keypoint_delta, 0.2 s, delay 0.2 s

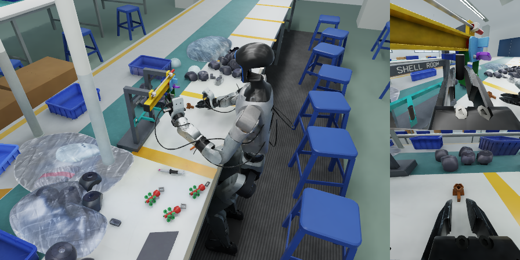R 14 857 1293, -85 36 37, 41 2 91, 23. L -123 661 1047, -43 -33 84, 89 2 46, 14. Camera 893, 0 63 78, 100 0 0

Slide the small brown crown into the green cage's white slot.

R502500501498501497502500505 L500500500488500494512500506
